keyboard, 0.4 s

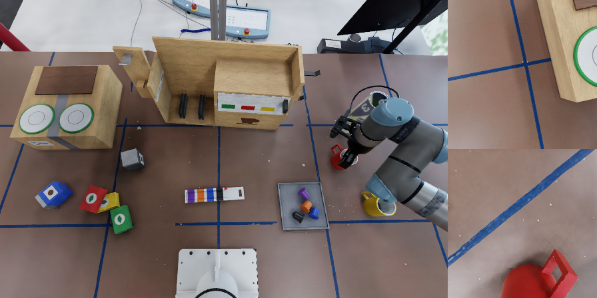R 476 755 242, 13 99 -10, 61 0 79, 68. L -830 555 257, -2 100 8, 99 3 -17, 88. Camera 811, 2 94 34, 100 -2 0

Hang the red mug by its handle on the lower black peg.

R> a36 r34 w37 i22 l3 x40
